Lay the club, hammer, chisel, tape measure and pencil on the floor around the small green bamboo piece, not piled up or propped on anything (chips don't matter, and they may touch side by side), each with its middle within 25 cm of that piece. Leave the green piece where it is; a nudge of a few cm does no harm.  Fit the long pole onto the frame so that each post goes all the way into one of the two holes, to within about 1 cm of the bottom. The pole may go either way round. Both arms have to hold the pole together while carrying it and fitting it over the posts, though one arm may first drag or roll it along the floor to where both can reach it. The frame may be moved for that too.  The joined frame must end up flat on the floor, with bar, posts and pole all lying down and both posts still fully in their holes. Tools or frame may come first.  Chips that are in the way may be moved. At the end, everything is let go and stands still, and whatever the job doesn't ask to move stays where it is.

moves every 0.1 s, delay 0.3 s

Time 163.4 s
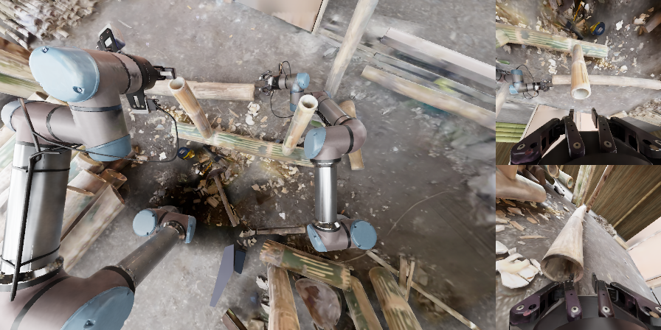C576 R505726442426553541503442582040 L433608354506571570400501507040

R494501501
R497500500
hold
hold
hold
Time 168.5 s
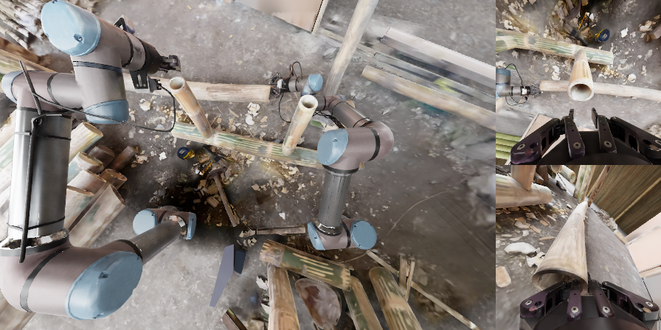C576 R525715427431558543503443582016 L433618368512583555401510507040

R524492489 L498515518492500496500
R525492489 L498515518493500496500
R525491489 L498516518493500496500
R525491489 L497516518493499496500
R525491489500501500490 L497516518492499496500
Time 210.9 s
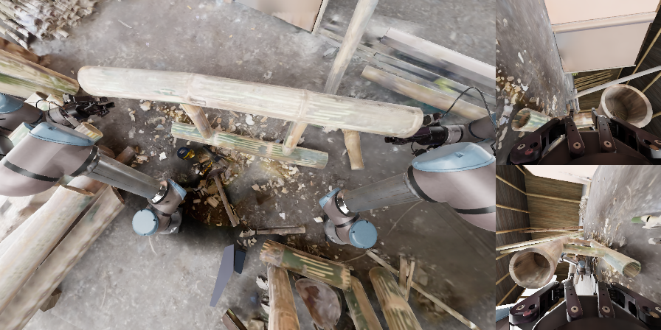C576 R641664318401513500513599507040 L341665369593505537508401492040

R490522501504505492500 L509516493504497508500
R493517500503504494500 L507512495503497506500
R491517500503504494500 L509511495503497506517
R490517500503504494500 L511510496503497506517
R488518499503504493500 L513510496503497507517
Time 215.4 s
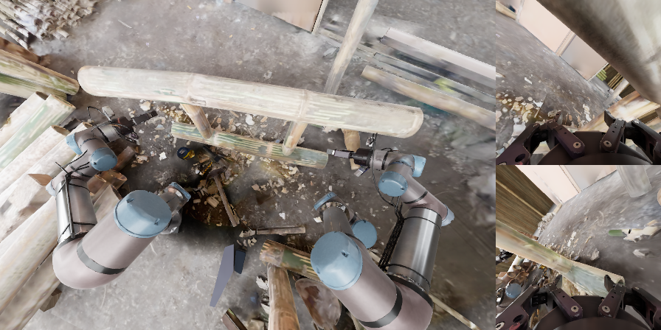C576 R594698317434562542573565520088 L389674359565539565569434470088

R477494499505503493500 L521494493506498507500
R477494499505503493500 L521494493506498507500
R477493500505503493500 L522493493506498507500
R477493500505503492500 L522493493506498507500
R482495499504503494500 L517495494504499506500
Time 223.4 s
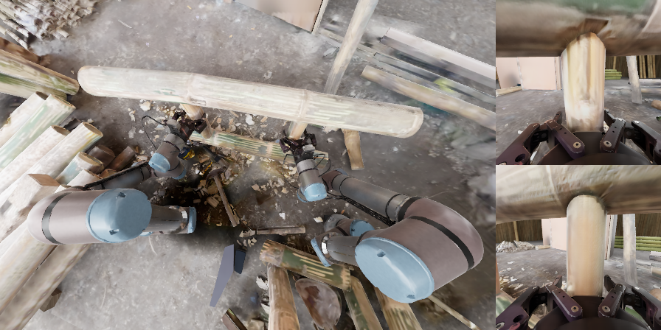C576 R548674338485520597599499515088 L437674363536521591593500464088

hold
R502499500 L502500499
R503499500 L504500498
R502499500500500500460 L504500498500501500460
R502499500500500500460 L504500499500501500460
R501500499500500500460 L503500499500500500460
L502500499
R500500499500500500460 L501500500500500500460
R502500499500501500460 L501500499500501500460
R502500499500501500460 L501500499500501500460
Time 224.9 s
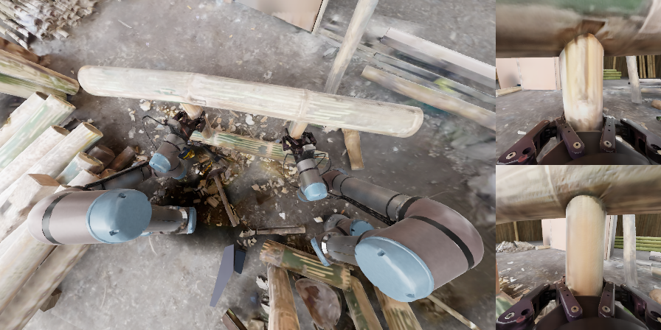C576 R548674338485520597599499515065 L438674363536521591593500463066

R502498500 L501498499
R502496500 L501496499
R502492500 L501492499
R502489500 L501489499
R501482500 L500482500
R500475501 L500475500
R495476504500500501490 L495476504500500500490
R490480508499500501490 L490480507
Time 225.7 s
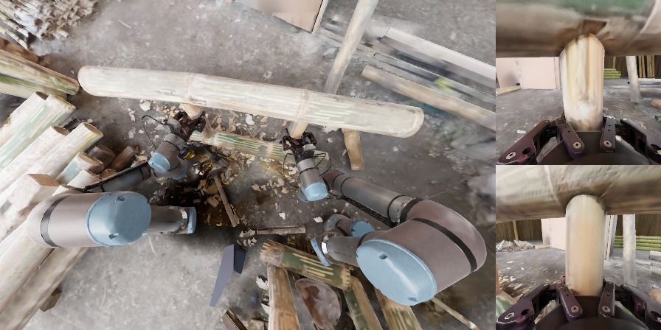C576 R548674338486521597599499515066 L438674363536523590593500463066

R486485511498500502490 L485485511498500500490
R483488513497500502490 L482488513497499501490
R481490514497500502490 L481490514497499501490
R481491513497500502490 L481491514497499501490
R481493513497500502490 L480493514497499501490
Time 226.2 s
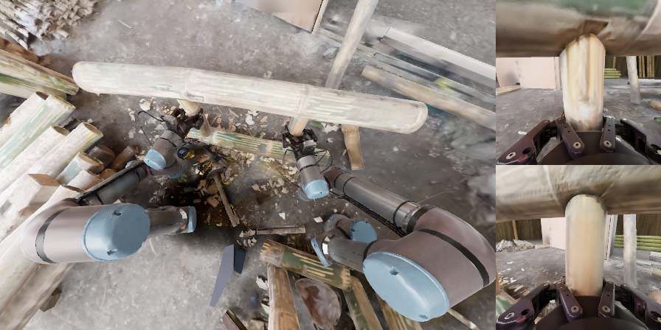C576 R547669340486523596599499515066 L436670364536524590593499463066

R480495514497500502490 L480494514
R479496514496500502490 L479495514497500501490
R479496515496500502490 L479495515497500501490
R479497515496500502490 L479495515497500501490
R479497515496500502490 L479495515497500501490
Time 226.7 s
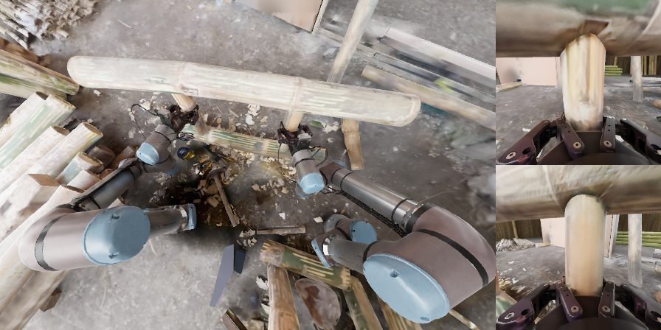C576 R541669344485527595599501515065 L431669368536529589593498463066

R479497515497500502490 L479495515497499501490
R481497514497500501490 L480495514497499501490
R481497514497500501490 L480496514497499501490
R480497514497500501490 L480496514497499502490
R480497514496500502490 L480496514497500502490
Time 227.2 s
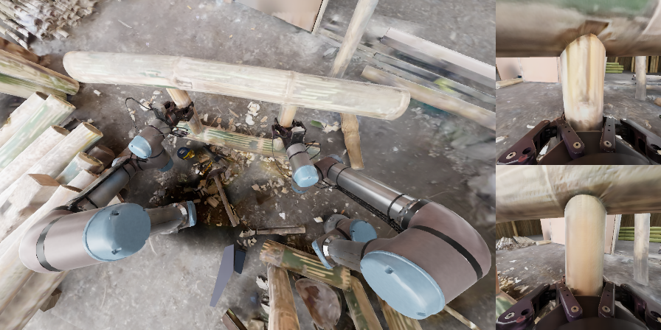C576 R535669349485532594599503515065 L425670373535534587593497464066

R479498514496500502490 L479496515497500502490
R479498514496500502490 L479496515497500502490
R479497515496500502490 L479496515497500501490
R479497515497500502490 L479497515497500501490
R480497514497500502490 L480497514
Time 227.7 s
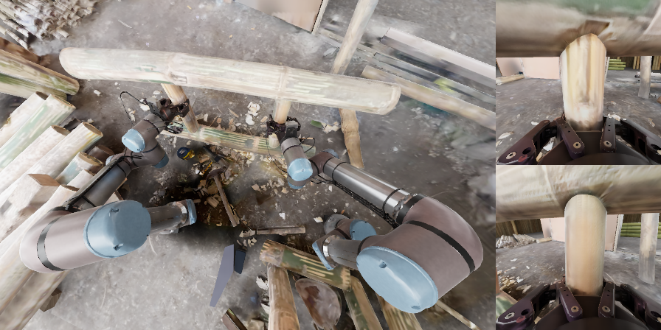C576 R530670353485536592599505515065 L419670376535538586593496464066

R481498514497500502490 L480498514497500501490
R481498514497500501490 L480498514497500501490
R480498514496500502490 L480498515496499502490
R480498515496500502490 L480498515496499502490
R480498515496500502490 L479499516496499502490
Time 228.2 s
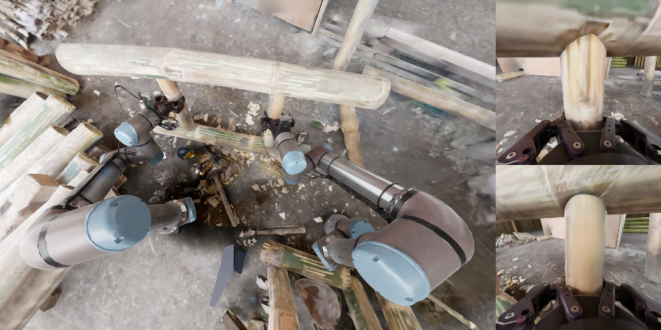C576 R523671357484541590599507515065 L413671381534543584593495464066

R479498515496500502490 L479499516496499502490
R479498515496500502490 L479499516496500501490
R480498514497500502490 L480499514497500501490
R481498514496500502490 L481499515497500501490
R481499514496500502490 L481499515497500501490
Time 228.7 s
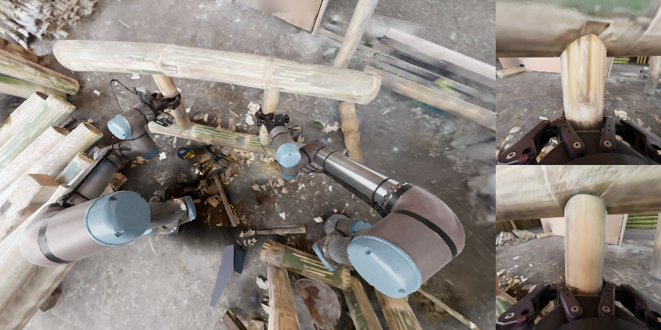C576 R518672362483545588599509514065 L407672385533548581593495465066

R481499515496500502490 L481500516496500502490
R481499516495500502490 L481500517496500502490
R480499516495500502490 L480500517496500502490
R480500517495500502490 L480501517495500502490
R481499515496500502490 L481500516496500502490
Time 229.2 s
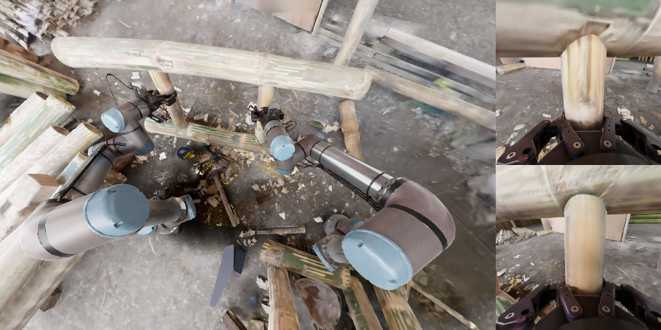C576 R513673366483549585598510514065 L403673389533552579593494465065

R482500516496500502490 L482501516495500502490
R483500516495500502490 L483501517495499502490
R483501517495500502490 L483502518495499502490
R483501517494500502490 L483502518495499502490
R482501518494500502490 L483503519495500502490
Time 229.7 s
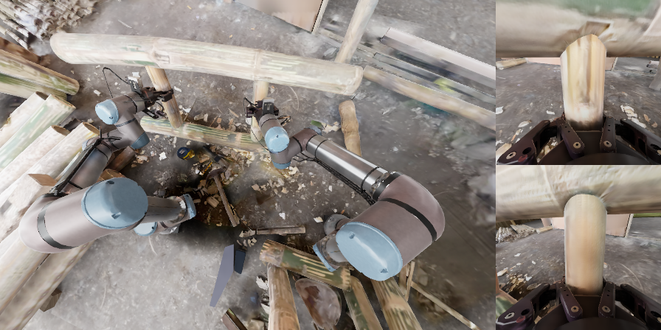C576 R508675370482554582598512513065 L397675393532557576594493465065

R483501517495500502490 L483502517495500502490
R484502517495500502490 L484503518495500502490
R485502517494500502490 L485504518494500502490
R486503518494500502490 L486505519494500502490
R486504519493500502490 L486505520493500502490
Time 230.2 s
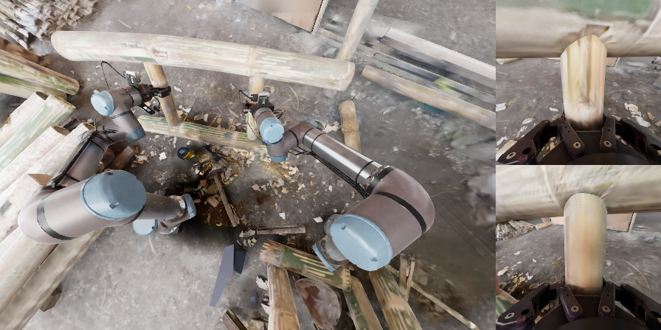C576 R503678376481560578598515512065 L392677398531563571594492466065

R486504519493500503490 L486505520493500502490
R488504519493500503490 L488506520493500502490
R489505519493500503490 L489506521493500502490
R490506519492501503490 L490507521493500502490
R490506519492501503490 L491508521492500502490
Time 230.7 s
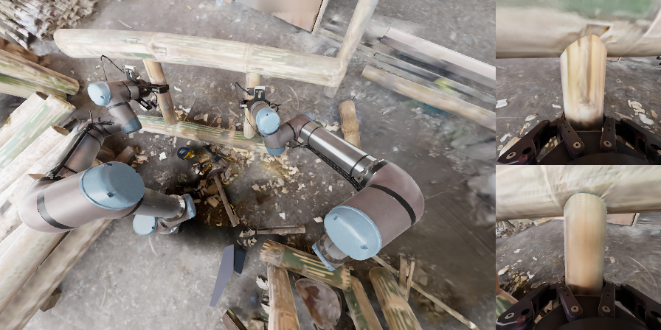C576 R499681381480566573598517511065 L388680404530569566594491467065

R492504516494501502490 L492506518494500502490
R494505517493501502490 L494507518493500502490
R495506517493501502490 L495508518493500502490
R496507518492501502490 L496509519492501503490
R496509518492501502490 L496510520492501503490
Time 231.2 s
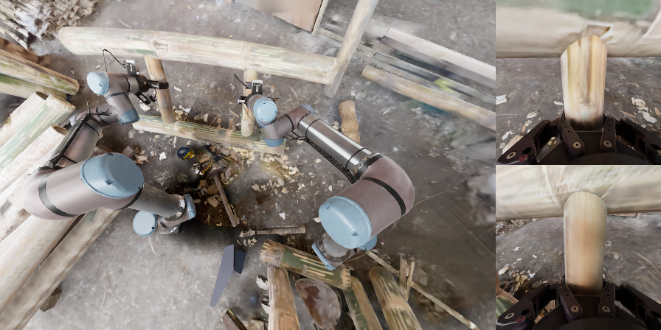C576 R496684385479571567598520509065 L386684409529574560594489467065

R497506514494500502490 L497507516494501502490
R497506515494500502490 L498508516494501502490
R497506515494500502490 L498509516494500502490
R497508516493500503490 L497511517493500502490
R497509516492501503490 L497512518492500503490
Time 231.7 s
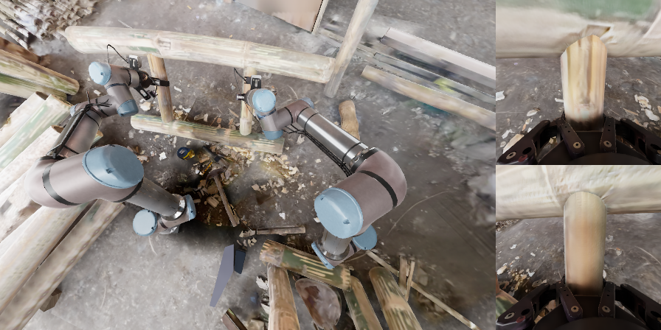C576 R495688390478576561597522507065 L385688414528580553594488468065

R496510516491501503490 L496513518491500503490
R496510516491501503490 L496514518491500503490
R496510517491501503490 L496514518491500503490
R496510517491501503490 L496514518491500502490
R496511517492501502490 L496515518491500502490
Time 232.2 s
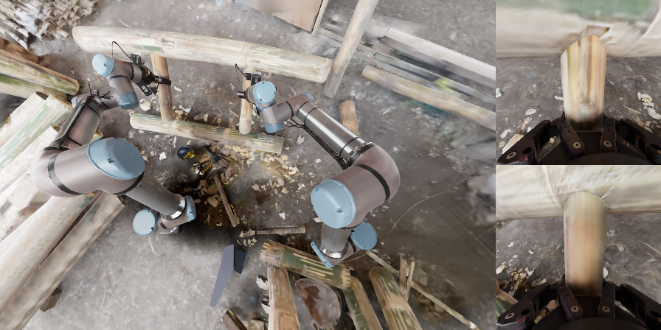C576 R495692394477581554597524505065 L385692418527585546594488468065

R496511516492501502490 L496515517491500502490
R496512516491501502490 L496516517491500502490
R496512515491500502490 L496516516491500503490
R496513515491500503490 L496516516491501503490
R496513514491500503490 L496516515491501503490
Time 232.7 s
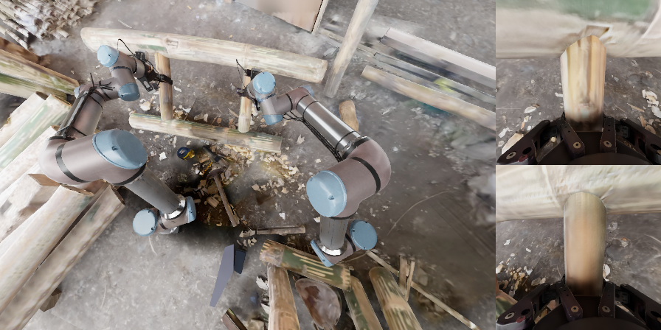C576 R494697398476585546596527501065 L384697423525589537594486470065

R495513514491500503490 L496517515491501503490
R495513513491501503490 L496516515491501502490
R495513513491501503490 L495517514491500502490
R495513513491501503490 L495517514491500502490
R495514513491501503490 L496517514491500503490
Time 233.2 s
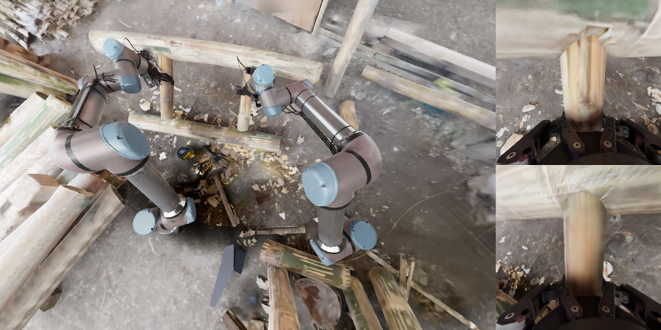C576 R493704402474590535596529498065 L383704427523594526594485471065

R496514512491501502490 L496517513491500503490
R496514512491501502490 L496517513491500503490
R495514511491501502490 L495518512491500503490
R495515510491501502490 L495518512490500503490
R495515510491501502490 L495518511491501502490
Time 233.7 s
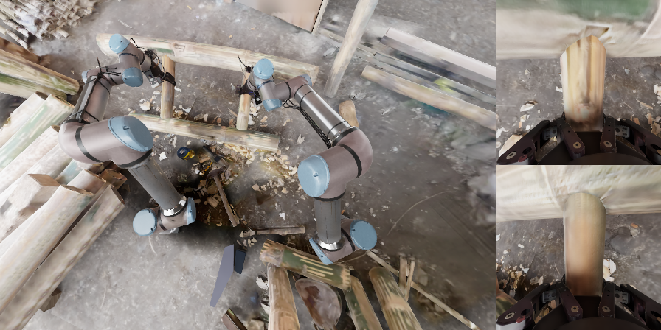C576 R492710406472592526595531494066 L382710430521596516595484472065

R495515509491501503490 L495518510491501502490
R495515509491500503490 L495519510491501502490
R495515509491500503490 L495519509491500502490
R495514508492500503490 L495518509491500503490
R495509507494500502490 L495513507493500502490
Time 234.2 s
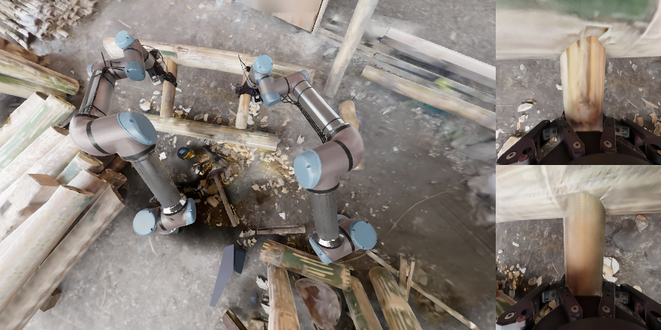C576 R491715408471594518594531490066 L381716433519598507595483473065

R495508506494500502490 L495512506493500502490
R495507505495500502490 L495512505494500502490
R495508505495500502490 L495512505494500502490
R495508505495500502490 L496512505494500502490
R495507504495500502490 L496511505495500502490
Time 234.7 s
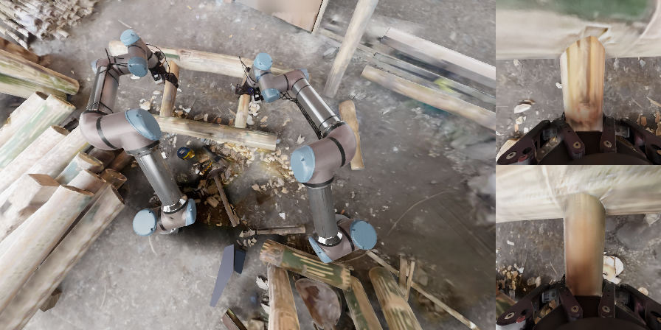C576 R490721410468595508594532487066 L380722435518598497595482474065

R496506504495500501490 L496510505495500502490
R496504504496500501490 L496508504496500502490
R496503503497501501490 L496507504496500502490
R496503503497501501490 L496506503497500502490
R496502502497501501490 L497506503497500501490
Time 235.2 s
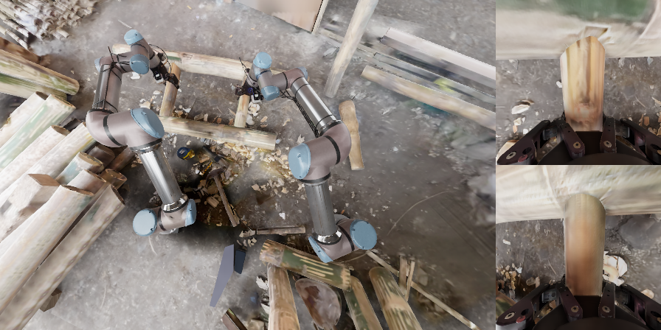C576 R489725410467594503593533485065 L379725436517598491595482475065

R497502502497500501490 L497505503
R497501503 L497505503498500501490
R497501503498500501490 L498504503498500501490
R497500503 L498503503
R497500502499500501490 L498503503498500501490
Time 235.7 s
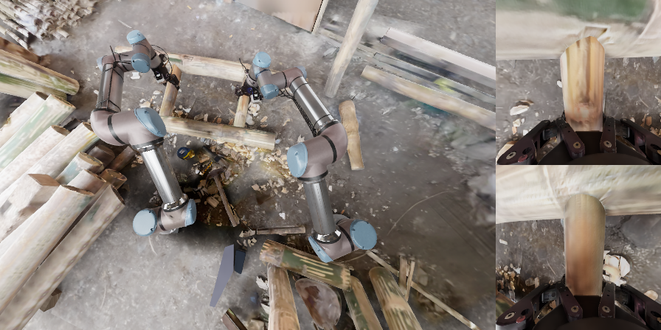C576 R488727411467594499593533483066 L378728436516598487595482476065

R498499502 L498502502
R498499502499500501490 L498502502498500501490
R497498502 L497502502
R497498502499500501490 L497502502
R497498502 L497501502499500501490
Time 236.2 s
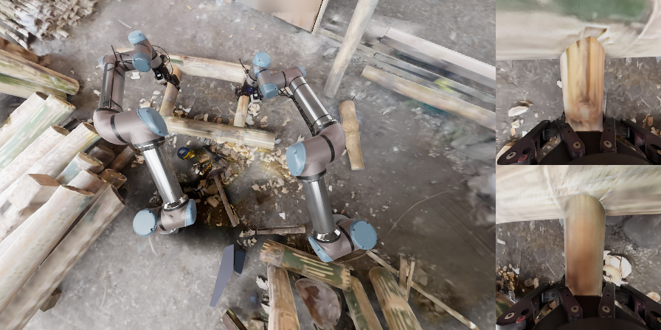C576 R488729411466594497593533483065 L378730437515598485595481476065

R497498502499500501490 L498501502
R497498502 L498501502498500501490
R497498502499500501490 L498502502
R498498502499500501490 L498502502
R498498502 L498501502499500501490
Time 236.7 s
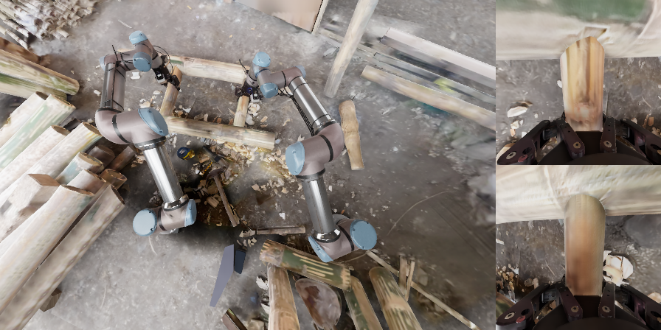C576 R487730411466594496593533482065 L378731437515597483595481476065

R498497502 L498500502
R498496502 L498499502
R498496502 L498498502
R498495502 L498498502
R498495501 L498498502
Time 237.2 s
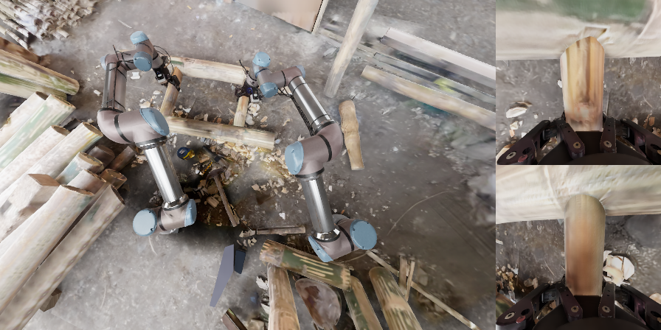C576 R487731411466594494593533481065 L377732437515597481595481477065

R498495501 L499498502
R498495501 L499498502
R498495501 L499498502
R499497502500501501490 L499500504
R499499503 L500502507500501501490
R499501504 L501505510
R499503505500502501490 L501506512500502501490
R499501505 L501505511
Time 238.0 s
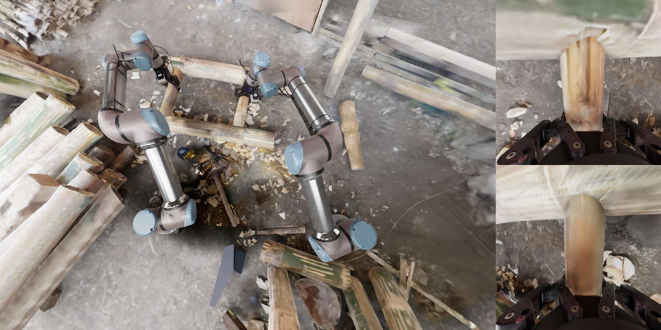C576 R487731411466594494593533481065 L377732437514597481595481477065

R499501505 L501505511
R499502505 L501505510501502500490
R500502504501501500490 L501505509
R500503505 L501505509
R500504505 L501506508
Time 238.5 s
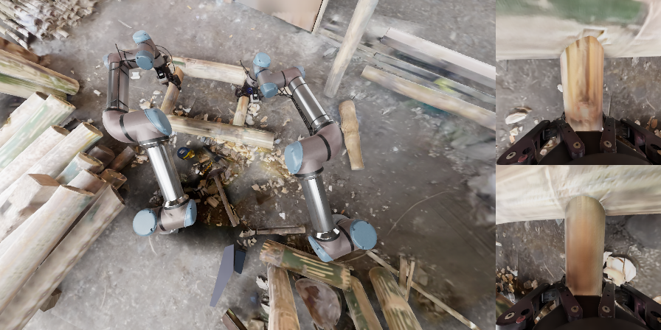C576 R487733412465594494592533480066 L378734440514597480595482475066

R500504504 L501505506
R500506504 L501505506
R501507503 L501504505
R501507503 L501504505
R501508503 L501504505
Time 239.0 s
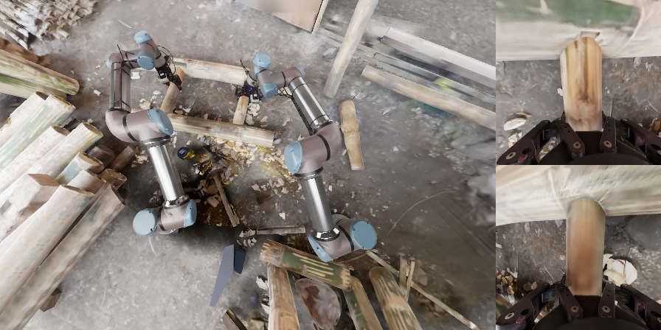C576 R487733413465593495592533479066 L378736441514597480595481474066

R501509503 L502504505
R501510503 L502504505
R501510502 L502503504
R501510502 L502504504
R500500500 L500500500
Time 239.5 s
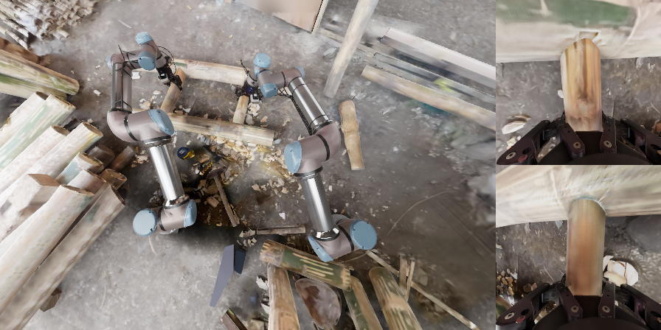C576 R487734414465593495592534479066 L378738442514597480595481474066

hold
hold
hold
hold
hold
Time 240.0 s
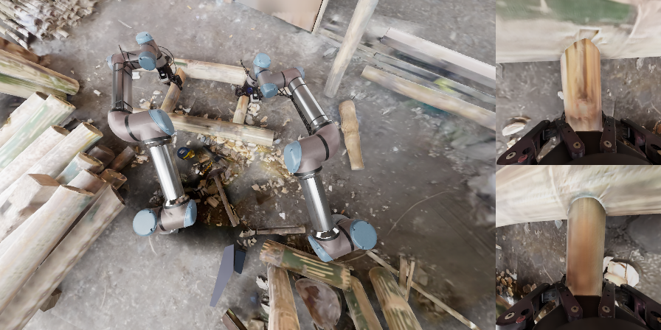C576 R487734415465593495592534479066 L378738443514597481595482474066

hold
R500500500501500500523 L500500499499500500522
R500500500501500500523 L500500499499500500522
R500500500501500500523 L500500499499500500522
R500500500501500500523 L500500499499500500522
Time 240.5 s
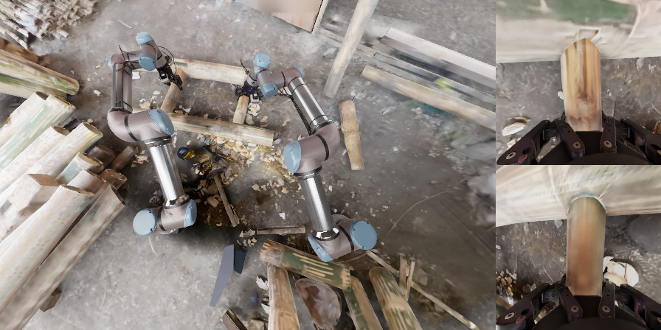C576 R487734415465593495592533479066 L378738443514597481595482474066

R500500500500500500520 L500500500500500500520
R499498500
L500502500
L500502500
L500502500
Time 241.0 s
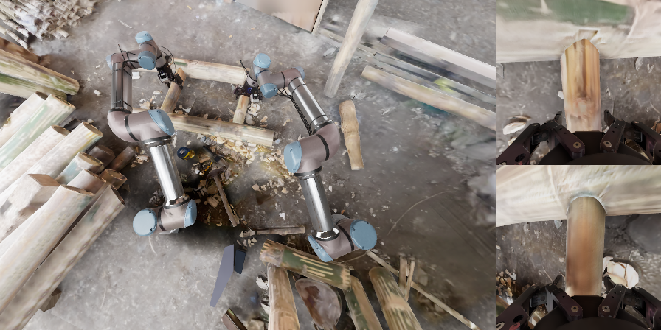C576 R487735415465594495592533479088 L378737443514597481595482474088

hold
hold
R500502499
R500503499
R504483488 L494478492
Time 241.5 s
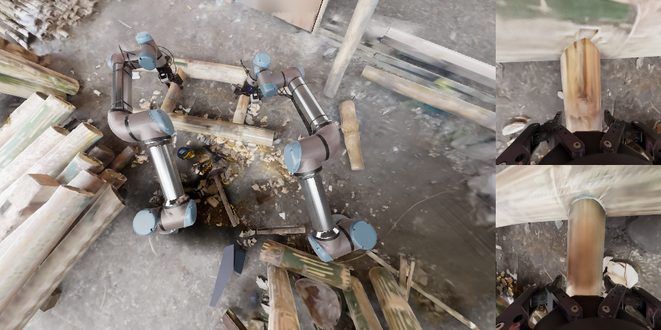C576 R487734415465594495592534479088 L378738443514597481595482474088

R509462478 L488457485
R511441467 L483437476
R512425461 L479421470
R509439467 L484436474
R504437464 L485434469
R499435460 L486433464
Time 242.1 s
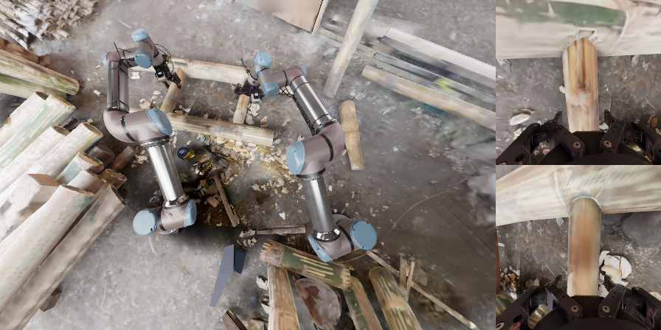C576 R489725410465594495592533479088 L375729439514597480595481474088

R495430454 L486427458
R491424450 L485422452
R493440460 L489438462
R491439459 L489437460
R491437457 L489436458
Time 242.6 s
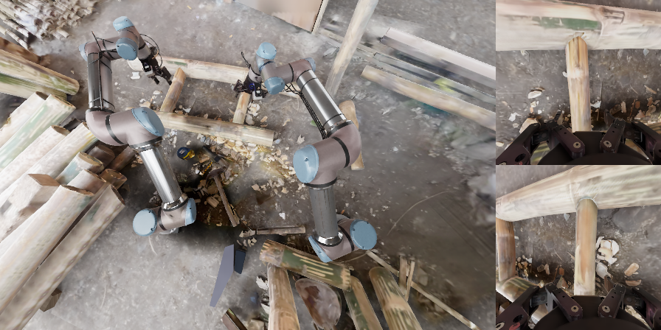C576 R489706398465593495592533479088 L371709429514597480595481474088

R493449466 L491448466
R495462475 L493462475
R497477485 L496476485
R499487492 L498487492
R500493496 L499492496
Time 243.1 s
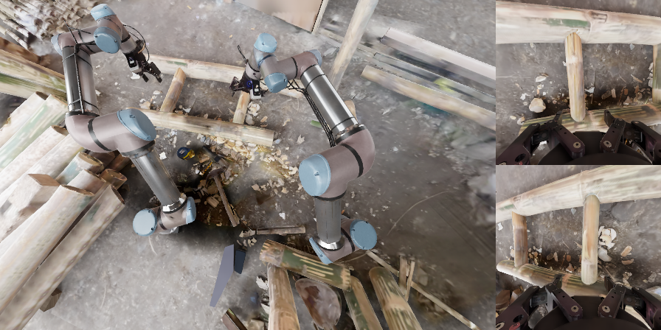C576 R487689386465593495592533479088 L368692417514597480595481474088

R500496498 L499494498
L499496499
L499497499
hold
R500502501
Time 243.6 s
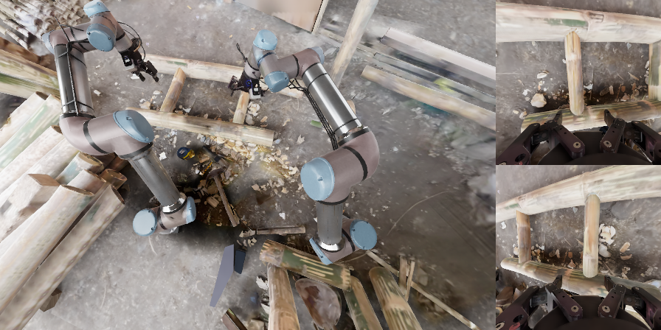C576 R486685384465593495592533479088 L367689416514597480595481474088

R500502501
R500502501
hold
hold
hold
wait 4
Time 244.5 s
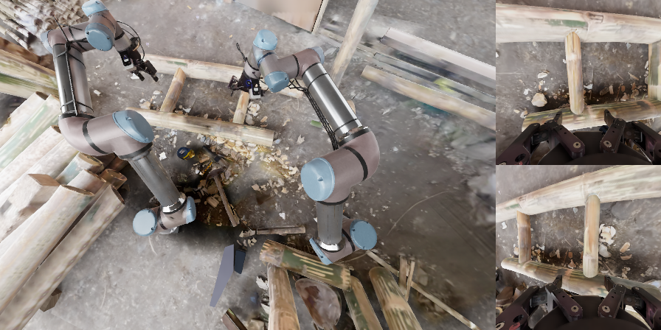C576 R486685384465594495592534479088 L367688415514597481595482474088

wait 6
R506498503
R524495512500503500500
R552490524500507500500
R588484538500513500500
R625476548501518501500
R608480539501515500500
R635476541501519500500
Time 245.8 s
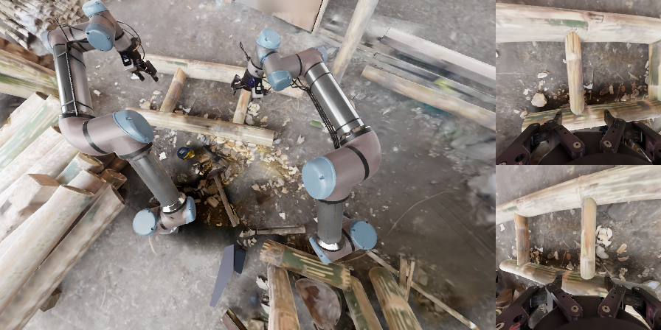C576 R494685388465594496591533476088 L367688415514597481595482474088

R602481528501514500500
R635477528500519500500
R605482520500515500500
R643478517500520500500
R612483511500516500500
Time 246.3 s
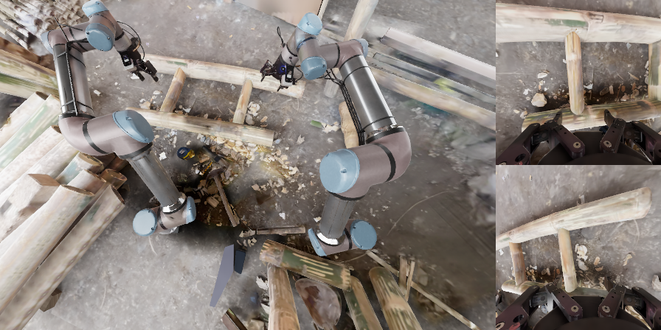C576 R530679400465594503586533460088 L367688415514597481595481474088

R650479504501521500500
R617483500501517500500
R653479489501522500500
R618483489501517500500
R652481474500523500500
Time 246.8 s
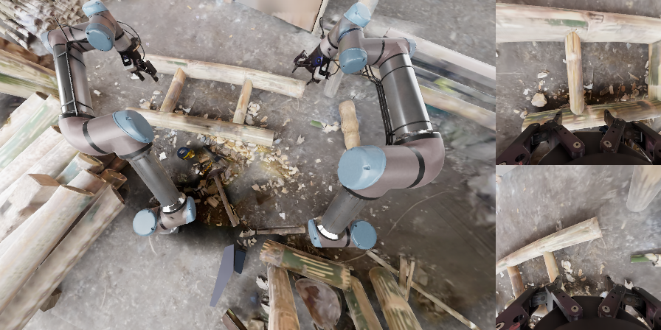C576 R569674404466594509576533445088 L367688415514597481595481474088

R616485477500518500500
R646483459500523500500
R611487466500518500500
R636486447500523500500
R602489456501518500500
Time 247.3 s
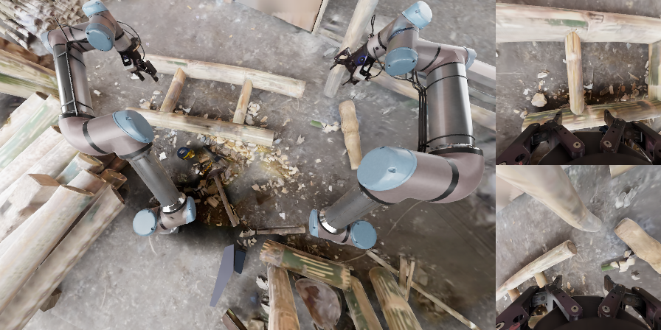C576 R605670399468594515565533431088 L367688415514597481595481474088

R623488437501523500500
R592491449501518500500
R609490431501522500500
R616491415500525500500
R593493428500521500500
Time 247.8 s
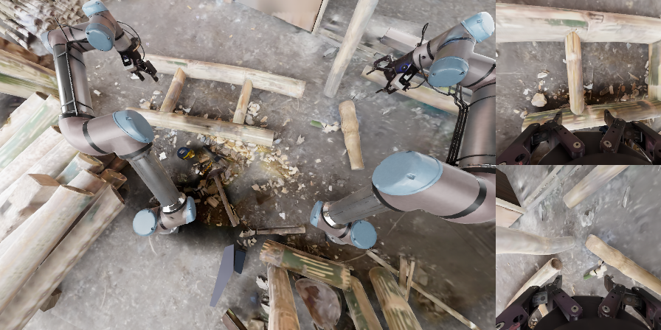C576 R645666383473593522547533418088 L367688415514597481595481474088

R594494417500523500500
R587496412500523500500
R583497408500523500500
R573498411500522500500
R558499423500519500500
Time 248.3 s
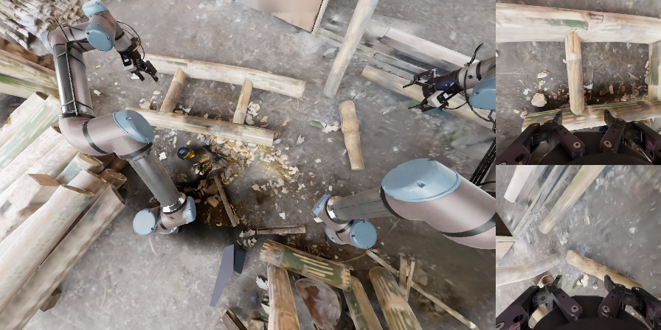C576 R672664363478593528528533410088 L367688415514597481595481474088

R541500441500514500500
R525500462500509500500
R514500478500505500500
R506499489
R503499495
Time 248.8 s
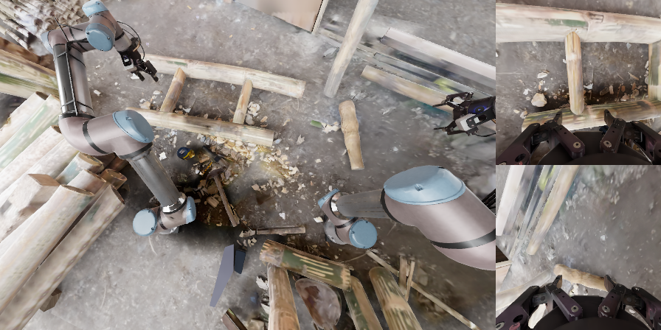C576 R693664339484593532509533406088 L367688415514597481595481474088

R501499497
hold
hold
hold
hold
